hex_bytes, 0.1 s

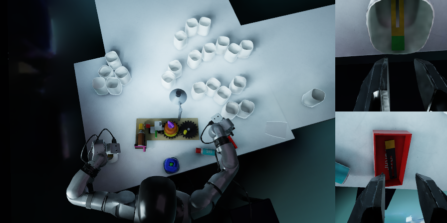R 290 1042 247, 25 97 4, 81 -23 54, 32. L -332 1030 138, -25 97 -5, 19 0 -98, 28. Camera 1150, 0 94 33, 100 0 0

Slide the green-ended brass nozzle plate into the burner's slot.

8008008007FE8087F19758098008407FF80B7FEA90
